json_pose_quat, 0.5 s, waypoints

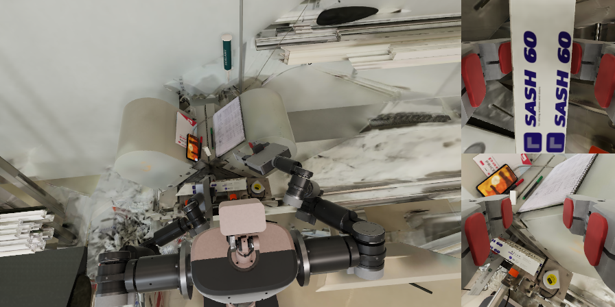R 517 -70 390, 70 37 -62, 47 -88 0, 71. L 522 92 54, 61 -21 -77, -78 4 -62, 51. Camera -197 33 1428, 56 -3 -83, -10 -99 -3
{"right": {"position": [0.517, -0.070, 0.390], "rotation": [0.105, -0.872, -0.220, -0.425], "gripper": 0.071}, "left": {"position": [0.522, 0.092, 0.054], "rotation": [0.167, -0.627, 0.700, -0.296], "gripper": 0.051}}

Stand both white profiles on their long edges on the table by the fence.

{"right": {"rotation": [0.104, -0.872, -0.220, -0.425], "gripper": 0.070}, "left": {"position": [0.530, 0.091, 0.042], "rotation": [0.289, -0.566, 0.657, -0.405], "gripper": 0.050}}
